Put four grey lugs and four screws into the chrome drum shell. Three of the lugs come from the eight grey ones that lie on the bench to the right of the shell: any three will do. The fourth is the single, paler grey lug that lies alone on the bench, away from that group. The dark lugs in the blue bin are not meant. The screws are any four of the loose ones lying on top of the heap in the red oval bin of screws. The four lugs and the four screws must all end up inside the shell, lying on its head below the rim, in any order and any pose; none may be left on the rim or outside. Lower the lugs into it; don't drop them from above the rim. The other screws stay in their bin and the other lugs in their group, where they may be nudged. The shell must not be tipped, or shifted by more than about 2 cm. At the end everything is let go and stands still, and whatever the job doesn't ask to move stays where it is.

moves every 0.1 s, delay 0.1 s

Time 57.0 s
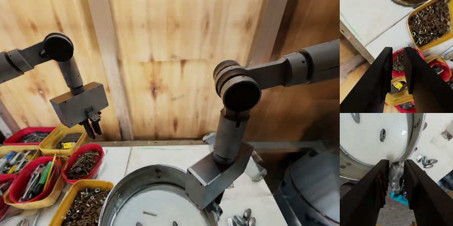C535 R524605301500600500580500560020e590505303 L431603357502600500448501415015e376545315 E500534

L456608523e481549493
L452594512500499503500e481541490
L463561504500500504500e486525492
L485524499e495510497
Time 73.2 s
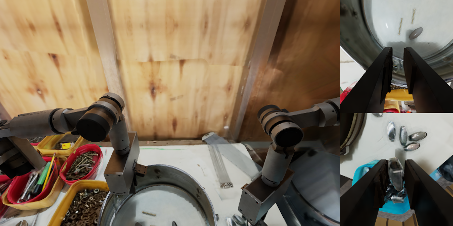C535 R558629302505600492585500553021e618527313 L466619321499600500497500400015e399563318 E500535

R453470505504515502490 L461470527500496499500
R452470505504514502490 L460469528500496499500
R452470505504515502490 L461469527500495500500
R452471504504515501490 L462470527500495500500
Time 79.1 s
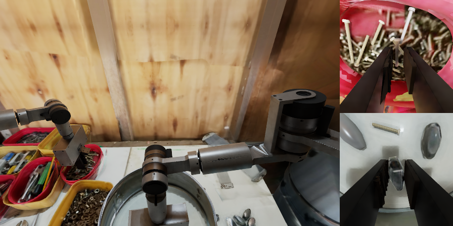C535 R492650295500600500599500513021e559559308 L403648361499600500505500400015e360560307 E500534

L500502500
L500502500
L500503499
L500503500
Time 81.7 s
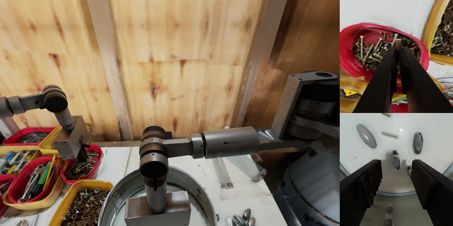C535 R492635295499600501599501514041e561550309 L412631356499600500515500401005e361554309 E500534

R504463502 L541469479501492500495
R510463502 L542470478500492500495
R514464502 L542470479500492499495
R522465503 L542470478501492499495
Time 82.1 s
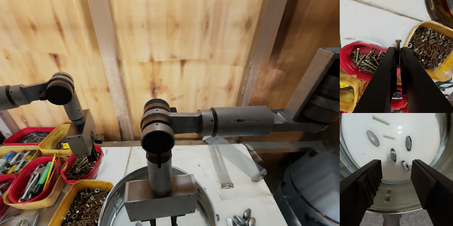C535 R495619295499600501599501514041e565541310 L430619347499600500529500404005e369549312 E500535

R529466503 L542470478501492500495
R537468504 L543469478500493500495
R544469505 L543469478500492500495
R546470505 L542470478501492500495
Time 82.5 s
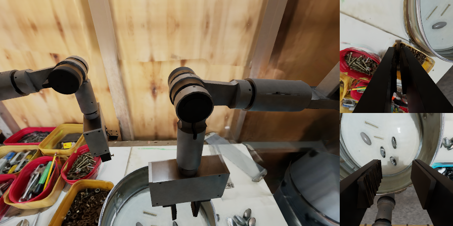C535 R509604296499600500599501514041e578532313 L448606337499600500541500409005e382542316 E500535

R547470505 L542470478501492499495
R546470505 L542470478500492499495
R546470505 L542470478500492500495
R526483503 L524482488501496500495
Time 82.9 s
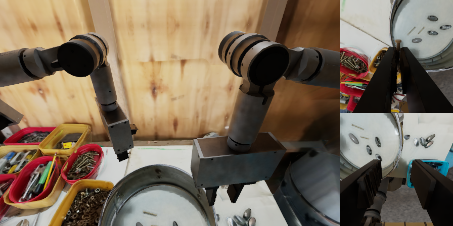C535 R530592298500600500599500513041e596525315 L467593327500600500554500416005e397533317 E500535

R506496502 L507495497
hold
hold
hold
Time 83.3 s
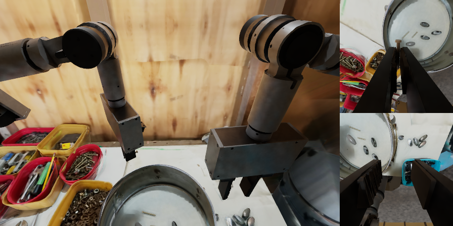C535 R534588299499600501599501513041e602523314 L471590325500600500555500417005e403531316 E500535

hold
L503515499501500501495e504506501
L510554494503502504495e513523505
L516596479505507506495e522543507
L517618454503513504495e525558505
L514617426497517500495e523563501
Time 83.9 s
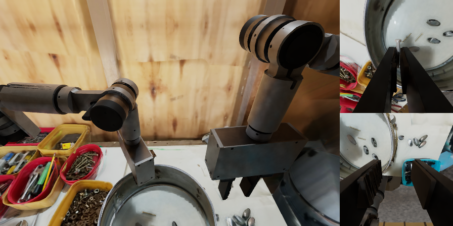C535 R534588299499600501599501513041e602523314 L477619319496600506549507413005e408543317 E500535

L509593416493516497495e518556496
L503555438494511498495e511537495
L498520473497505500495e505515497
L499504495
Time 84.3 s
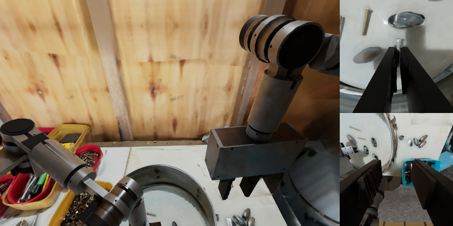C535 R534588299499600501599501513041e602523314 L480651291499600500531500405005e415562317 E500535

hold
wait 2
L500506501
L500512501
L499512500
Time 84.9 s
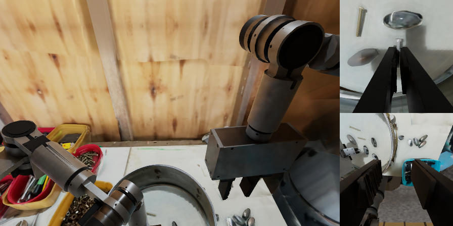C535 R534588299499600501599501513041e602523314 L480653291500600499531499405005e415563317 E500534

L499510500
L500505500500500500514
L500501499500500500510
hold
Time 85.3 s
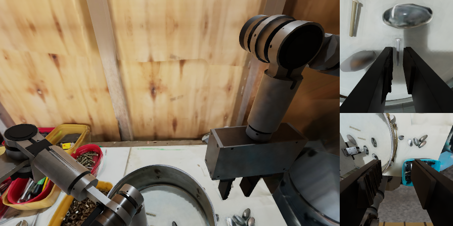C535 R534588299499600501599501513041e602523314 L480656291500600499531500405015e415565316 E500535

hold
hold
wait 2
L499478501
L498455502
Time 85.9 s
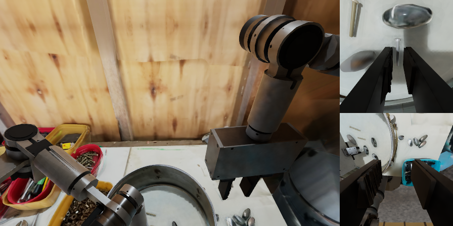C535 R534588299499600501599501513041e602523314 L480655291500600499531500405015e415564317 E500535

L495449506500501499500e488478504
L490451511501502499500e482480504
L482457516500505499500
L476460522500508500500
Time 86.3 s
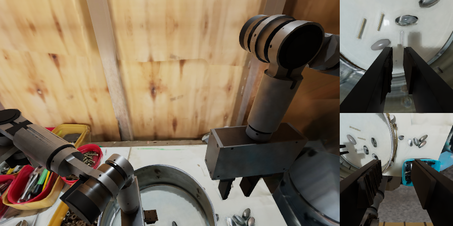C535 R534588299499600501599501513041e602523314 L476634294500600500528500404015e409555318 E500535

L472466525500508500500
L469470527500508499500
L467472528500508499500
L467473528501508499500e463497496
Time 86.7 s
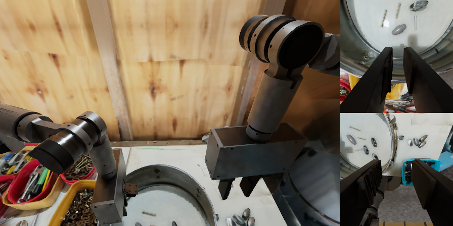C535 R534588299499600501599501513041e602523314 L463620305500600500514500401015e394548318 E500535

L467473528501508500500e466499494
L467473527500508500500
L467473527500508499500
L467473528500508499500
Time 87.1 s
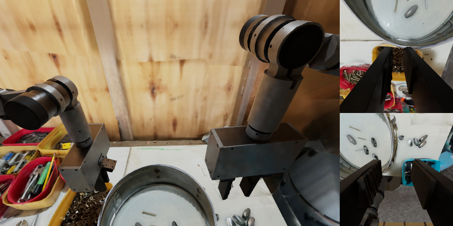C535 R534588299499600501599501513041e602523314 L448608317499600501500501400015e379546316 E500535

L467472528500508500500
L467472528500508500500
L468473528500508499500
L468473528500507499500
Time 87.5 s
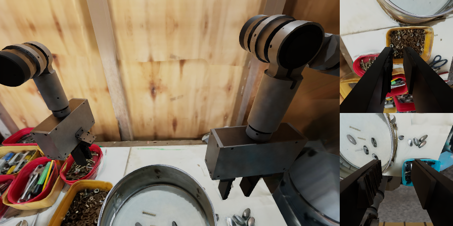C535 R534588299499600501599501513041e602523314 L433597329499600501486500401015e369543312 E500535

L467473527500507500500
L467473527500508500500
L482484515500504499500
L496496504
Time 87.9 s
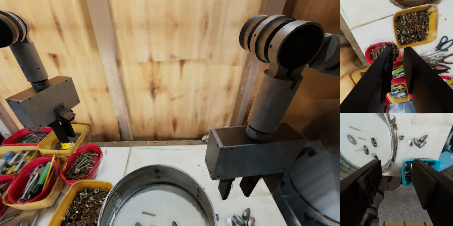C535 R534588299499600501599501513041e602523314 L419586340499600500475500403015e364540309 E500535

hold
hold
L501507503e500503501
L504528513499500499500e500512502
L503553524498499498500e499524503
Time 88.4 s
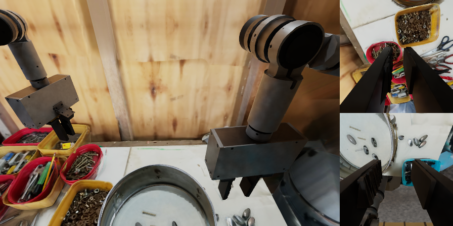C535 R534588299499600501599501513041e602523314 L420588342501600500475500403015e364541309 E500535

L497575530498498498500e498533502
L488589530e496537500
L478594525499499502500e495538497
L471588517500500503500e495535495
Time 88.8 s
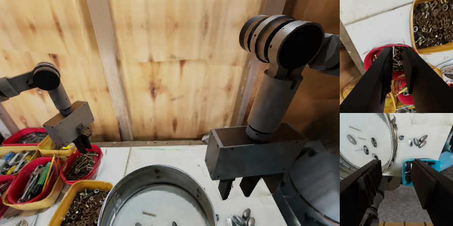C535 R534588299499600501599501513041e602523314 L417620355503600500476500403015e363554310 E500534

L473571510500502503500e495528494
L481543502500501503500e497517496
L492517499e498507498
L497504499
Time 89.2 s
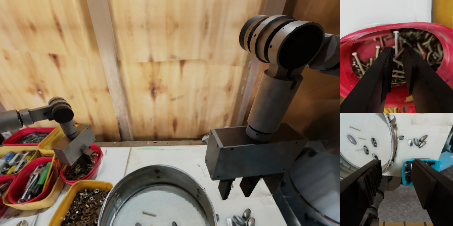C535 R534588299499600501599501513041e602523314 L408645360499600500475500403015e361564308 E500534

hold
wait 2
L506501500
L512502500
L511502500500499500500
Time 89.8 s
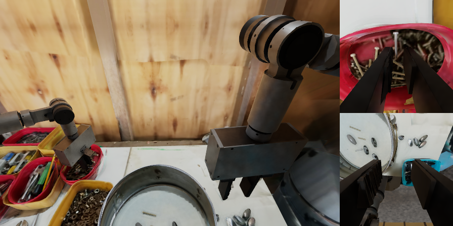C535 R534588299499600501599501513041e602523314 L410646359499600500475500403015e362565308 E500534

L505505500
L501507500
L499509500
L499509500
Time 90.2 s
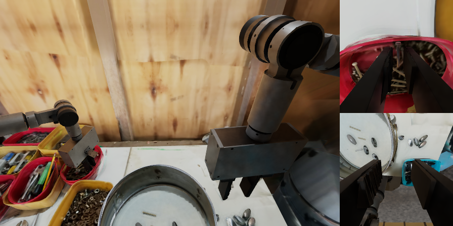C535 R534588299499600501599501513041e602523314 L412648360500600500475500403015e364566309 E500534

L500505500499500500485
L500502500499500500485
L500501500500500500495
L500500500500500500495
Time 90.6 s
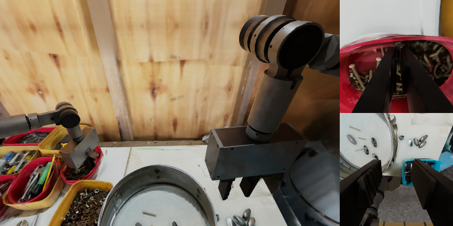C535 R534588299499600501599501513041e602523314 L412650360500600500476500403006e364566309 E500534

L500500500500500500495
L499480499
L498459499
L506453497501506500495
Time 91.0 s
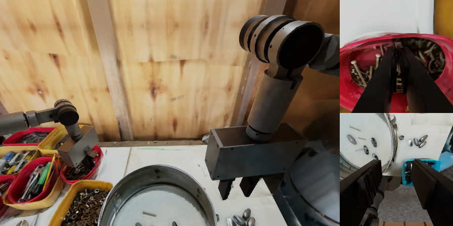C535 R534588299499600501599501513041e602523314 L411644359499600500475499403006e364564309 E500534

L513455492501511500495
L519460485500515500495
L523463481500518499495
L529468478501518499495
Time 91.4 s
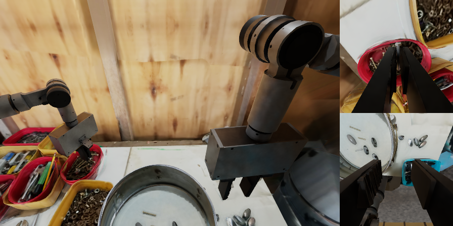C535 R534588299499600501599501513041e602523314 L417626354498600500459499409006e364558310 E500535

L534473475501519500495
L533474474500519500495
L532474475500518499495
L531474474501519499495
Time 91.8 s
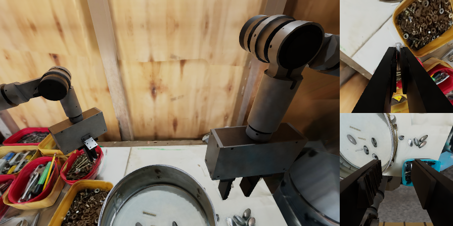C535 R534588299499600501599501513041e602523314 L430614343499600500435499424006e370553313 E500535

L531475474501519500495
L531475474500519500495
L531474474500519500495
L531474474500519500495
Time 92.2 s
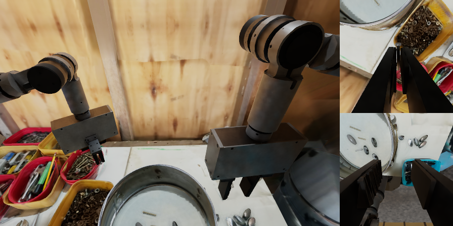C535 R534588299499600501599501513041e602523314 L443603332499600501416499446006e379548316 E500535

L532475475500519499495
L518486486500510499495
L505496497
hold
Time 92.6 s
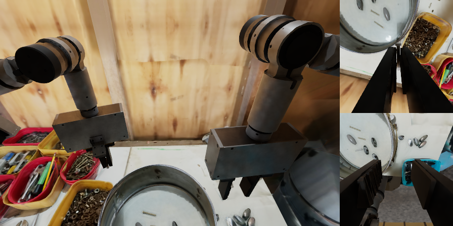C535 R534588299499600501599501513041e602523314 L454595323500600500406500466006e389544318 E500535

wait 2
L509512503e507506502
L531544509498500500495e524522504
L552583511e543542504
L560612506498502501495e553557498
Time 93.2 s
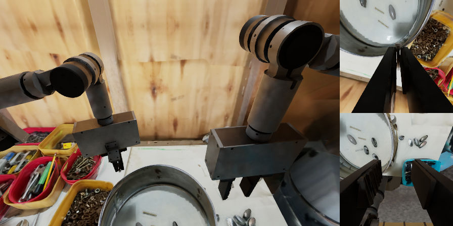C535 R534588299499600501599501513041e602523314 L463608327501600499407500464006e395550318 E500535

L555621495499505501495e552563490
L541605486502507502495e543556485
L524569485501506501495e527537486
L507526492e509515494
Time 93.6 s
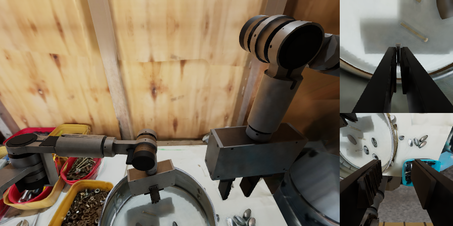C535 R534588299499600501599501513041e602523314 L484653326500600500404500472006e414572315 E500534

L501505498
hold
hold
hold
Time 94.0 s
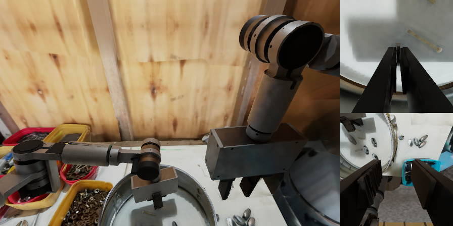C535 R534588299499600501599501513041e602523314 L486657325500600500404500473006e416575314 E500534

L499499500500500500514
L499499500500500501509
L500479500
L501458500
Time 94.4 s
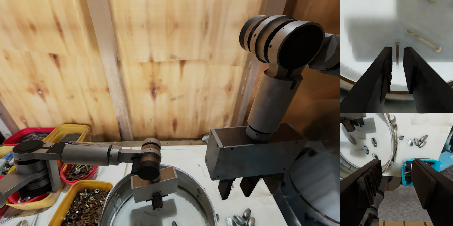C535 R534588299499600501599501513041e602523314 L485655325499600500404499473015e417574314 E500534

L502451501
L501451501
L499451501
L497451501
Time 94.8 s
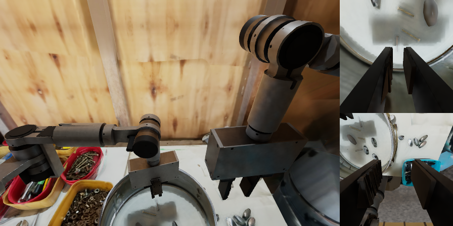C535 R534588299499600501599501513041e602523314 L485635325499600501404499473015e416564316 E500535

L491453502
L484454501
L476459501
L469463502
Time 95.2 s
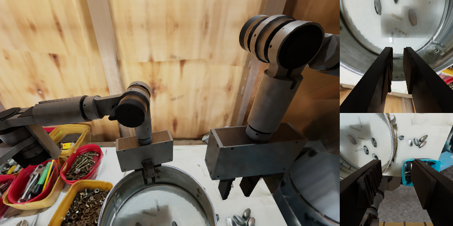C535 R534588299499600501599501513041e602523314 L480615325499600501404499473015e412554318 E500535

L464469502
L461473502
L458473501
L459474501
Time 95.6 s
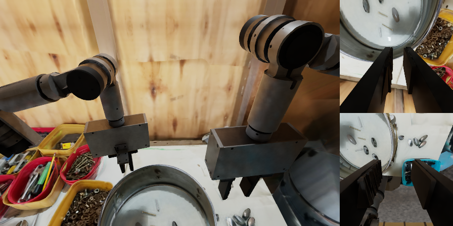C535 R534588299499600501599501513041e602523314 L464602325499600501404499473015e399549319 E500535

L477485501
L494496501
hold
hold
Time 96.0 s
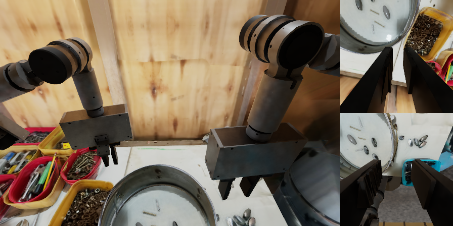C535 R534588299499600501599501513041e602523314 L455596326499600501404500472015e392547318 E500535

hold
hold
hold
hold
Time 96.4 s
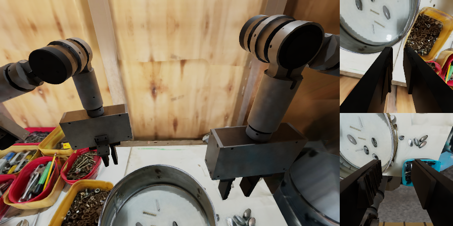C535 R534588299499600501599501513041e602523314 L455596326499600501404500472015e392547318 E500535

hold
hold
hold
hold
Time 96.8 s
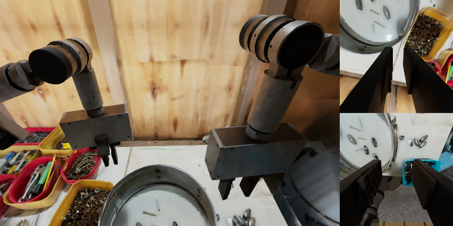C535 R534588299499600501599501513041e602523314 L455596326499600501404500472015e392547318 E500535

hold
hold
hold
hold
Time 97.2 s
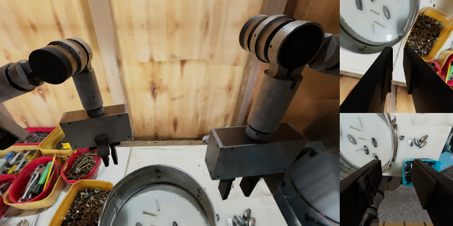C535 R534588299499600501599501513041e602523314 L455596326499600501404500472015e392547318 E500535

done
